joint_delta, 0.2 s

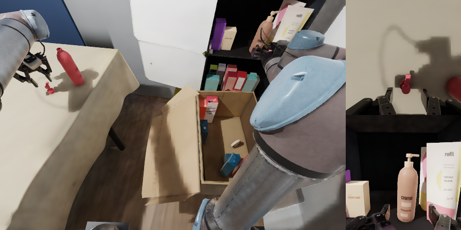R joints 61 -68 88 -10 71 -3, 770 -420 104, 97 -15 -18, -16 -99 0, 71. L joints 108 -66 73 -97 -90 165, 586 583 67, 0 0 -100, 56 -83 0, 53. Camera 72 -12 559, 57 3 -82, 2 -100 -2

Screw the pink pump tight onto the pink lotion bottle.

R500500500500500500501 L500502501498501500499
